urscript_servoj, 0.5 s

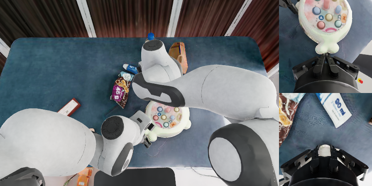R joints -5 43 26 -99 -25 127 -39, 591 -59 24, -14 -9 -99, 48 -88 1, 34. L joints 1 22 -32 -153 -7 186 -25, 386 -15 23, 13 -28 -95, -65 -75 13, 1. Camera 207 -12 866, 43 3 -90, 6 -100 0
servoj([-0.0814, 0.7574, 0.4513, -1.7354, -0.4405, 2.2212, -0.6869]) # right
rq_move(153) # right
servoj([0.0232, 0.3806, -0.5596, -2.6652, -0.1212, 3.2453, -0.4370]) # left
rq_move(251) # left

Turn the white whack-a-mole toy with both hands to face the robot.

servoj([-0.1164, 0.7003, 0.4175, -1.8257, -0.3294, 2.2721, -0.4451]) # right
rq_move(255) # right
servoj([0.2947, 0.3980, -0.6752, -2.6273, 0.0760, 3.0975, -0.1142]) # left
rq_move(255) # left
